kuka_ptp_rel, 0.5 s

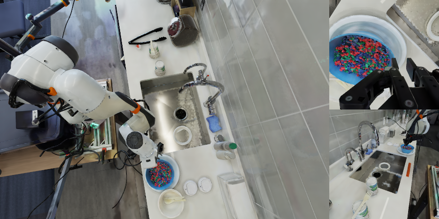R joints 30 10 -65 -149 25 173 -13, 393 -335 308, 21 -26 -94, 70 72 -4, 21. Camera 433 -297 1244, 4 24 -97, 99 -16 0

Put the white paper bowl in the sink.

PTP_REL {A1 -18.44, A2 5.64, A3 8.66, A4 12.42, A5 22.56, A6 -14.37, A7 -15.70}
GRIP(21.0)
